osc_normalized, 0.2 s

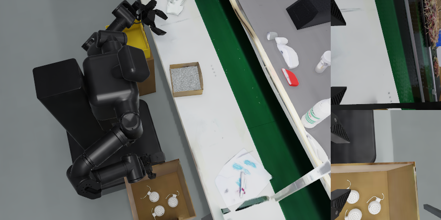R 48 -316 -36, 25 9 -96, -2 -99 -10, 87. L 368 461 122, 75 -28 -60, -34 -94 1, 108. Camera 14 -705 1721, 11 37 -92, 96 -28 0

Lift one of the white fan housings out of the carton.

[-0.002, -0.172, -0.053, 0.094, -0.003, -0.058, -0.72, 0.000, 0.000, 0.000, 0.000, 0.000, 0.000, -1.00]
